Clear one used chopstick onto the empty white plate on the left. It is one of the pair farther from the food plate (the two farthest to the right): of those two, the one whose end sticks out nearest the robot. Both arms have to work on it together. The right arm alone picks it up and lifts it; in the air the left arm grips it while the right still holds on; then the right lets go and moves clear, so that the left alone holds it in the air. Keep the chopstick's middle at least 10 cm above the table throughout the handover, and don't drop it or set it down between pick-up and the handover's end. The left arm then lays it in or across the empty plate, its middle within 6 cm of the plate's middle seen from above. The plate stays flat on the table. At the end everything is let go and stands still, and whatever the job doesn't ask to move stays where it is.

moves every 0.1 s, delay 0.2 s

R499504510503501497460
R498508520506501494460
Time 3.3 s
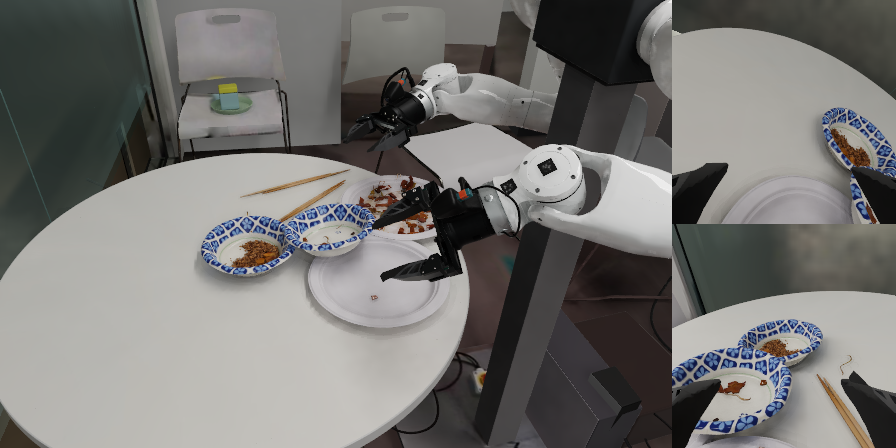C536 R510633500425525439442517580072e634620513 L515629407414550506483459590072e642595364

R496512536511502491469
R496516545514502488488
R495521554517503485500
R494526558518503483500
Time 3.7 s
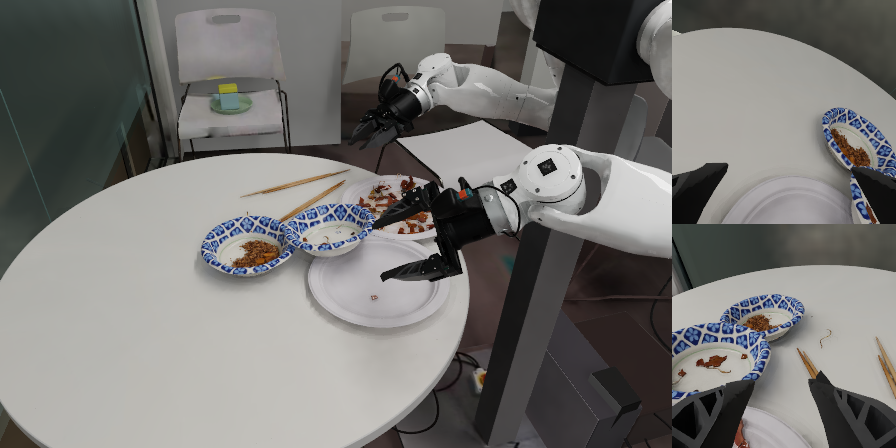C536 R509638510427540444445515582031e632621521 L515629407414550506483459590072e642595364

R494533556518503483500
R495537553518503483500
R497539539515502485500
R498539527513501487500
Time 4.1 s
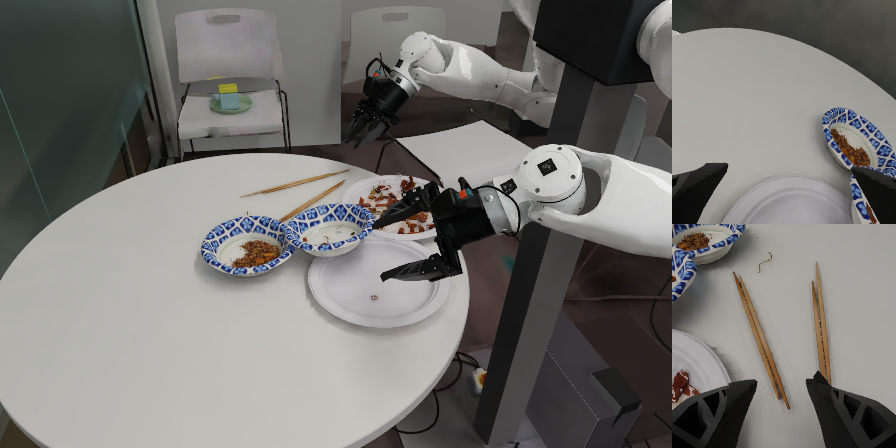C536 R508650533439569462452506588029e624621539 L515629407414550506483459590072e642595364

R499532513507501493500
R499523505
R500513501
R500505501
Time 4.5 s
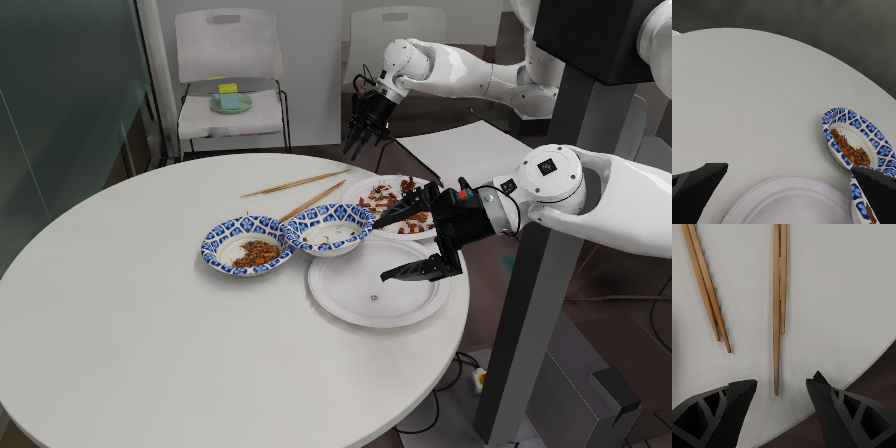C536 R507664543449582474454500589029e619619548 L515629407414550506483459590072e642595364

hold
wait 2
R497500498
R495501496
R496501496
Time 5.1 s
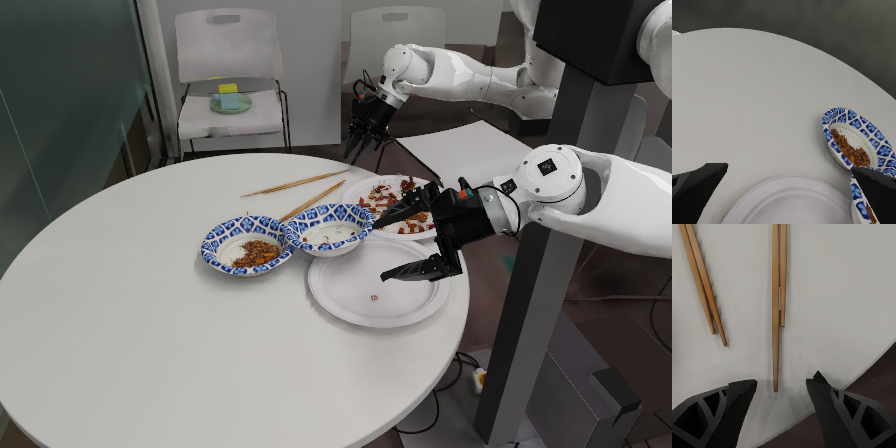C536 R507666543449582474454500589029e619620547 L515629407414550506483459590072e642595364

R496502497
R495502496
R495501496
R495501496
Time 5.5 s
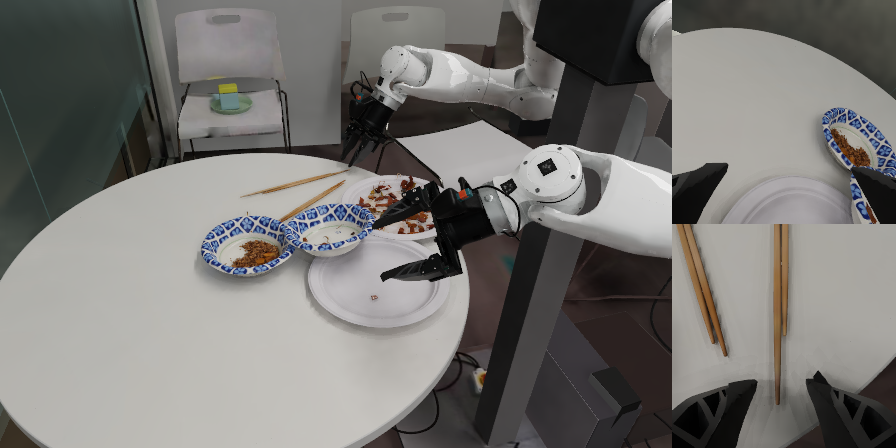C536 R505667542449582474454500589029e617620547 L515629407414550506483459590072e642595364

R495502497e492505493
R496502497e493505492
R496503496
R496504497500499499500
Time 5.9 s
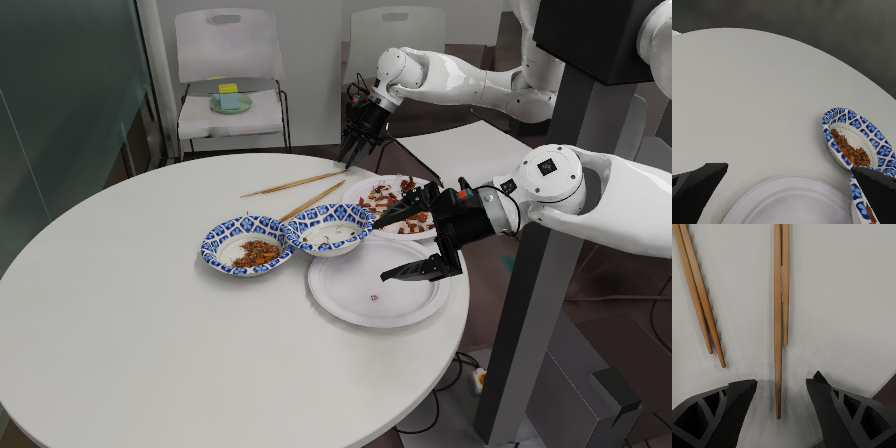C536 R503667541449582474454499589029e615621545 L515629407414550506483459590072e642595364

R497505496
R499504498e497504492
R500506500e499504490
R500506500
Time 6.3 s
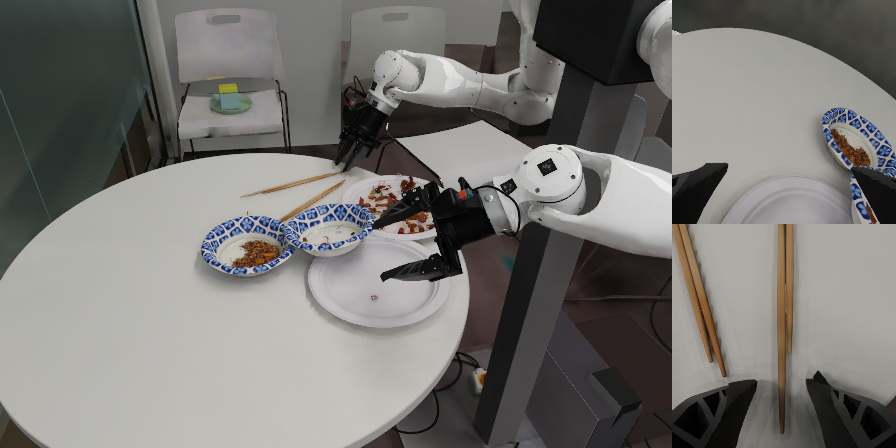C536 R502669539450582474453500588029e614622544 L515629407414550506483459590072e642595364

R500506501
R500506501
R500506500
R500506500
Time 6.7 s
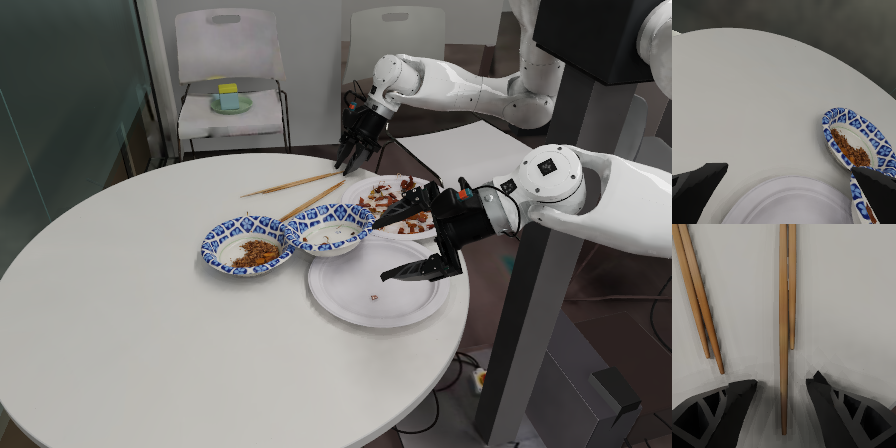C536 R502671539450582473453500588029e613623542 L515629407414550506483459590072e642595364

R500500500
R500500500500500500500
hold
hold
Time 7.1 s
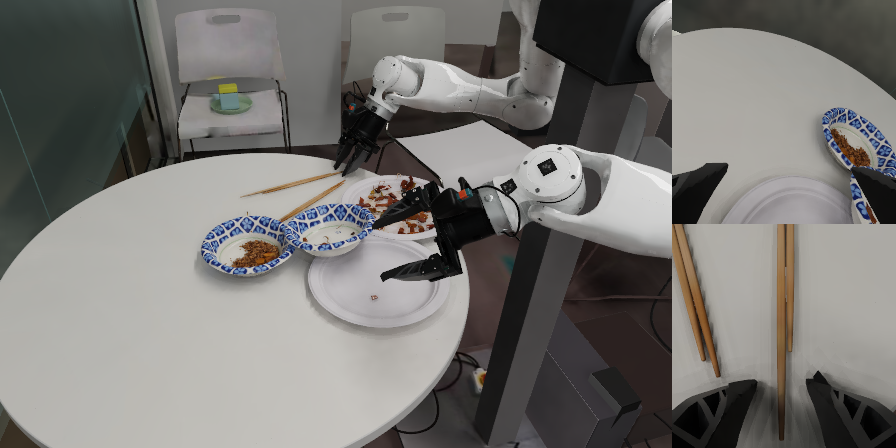C536 R501672539449582473453500588029e613624541 L515629407414550506483459590072e642595364

R501501500500500500472
R501501500500500500472
R501500500500500500485
hold
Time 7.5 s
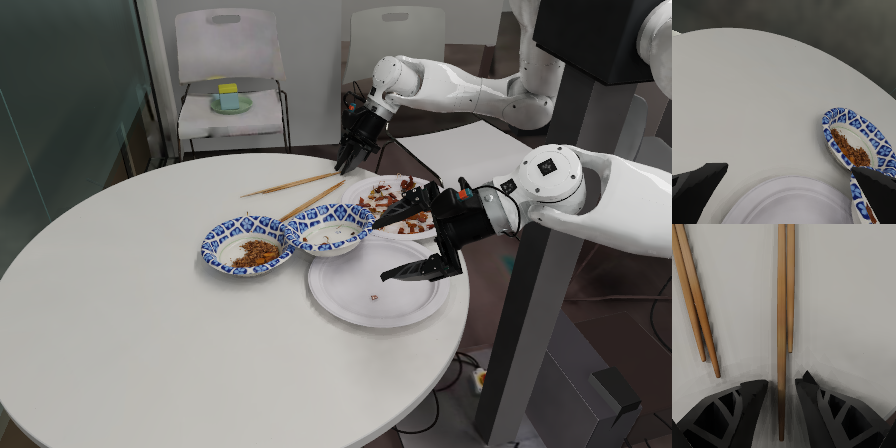C536 R501672539449582473453499588016e613624541 L515629407414550506483459590072e642595364

hold
hold
R500490499 L500499507501500500460
R500479498 L500499514502500501460
R501464488494498500498 L499497526504501502474
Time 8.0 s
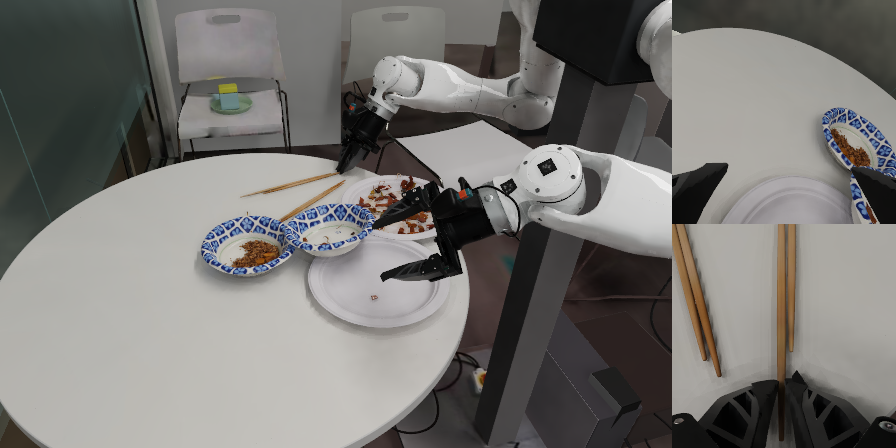C536 R502672539449582473453500588003e613624542 L515629407414550506482459590065e642596364

R504456479488497500498 L499496532505501502493
R506455465484497501498e499501498 L499495539505501503500
R508459454481497501498e501503492 L498495543506501503500
R510466443479496501498 L498496546507502503500
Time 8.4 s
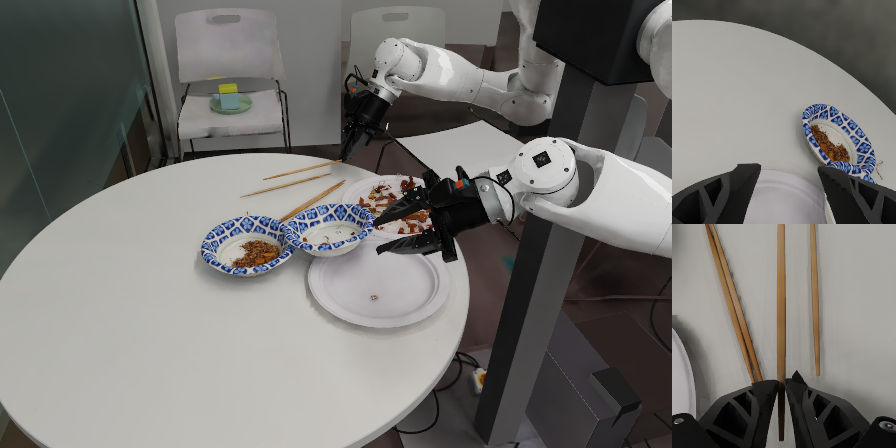C536 R503658532451578462451511587003e613623543 L515628417413548509484454587033e640602369

R511472442479496500498 L497495545506502503500
R513478437479496500498 L496497544506502502500
R512481436479496500498 L494498543506501502500
R513485435478495500498e510504470 L492499542506501503500
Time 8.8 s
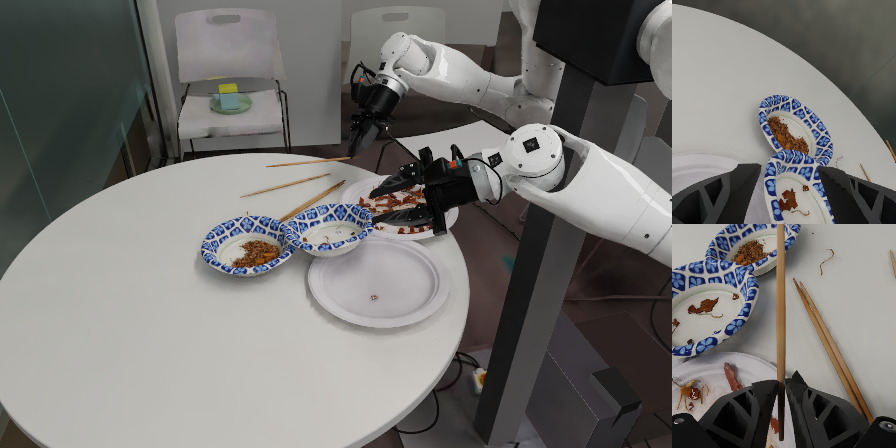C536 R508646510453564439447535577003e614625537 L514626435411543514488446583033e636612378

R513488435478495500498e512502470 L491500543506501503500
R513495444482496499498 L489503536505501502500
R512497451484497499498 L487504530505501502500
R508498465489498500498 L487504518503501501500
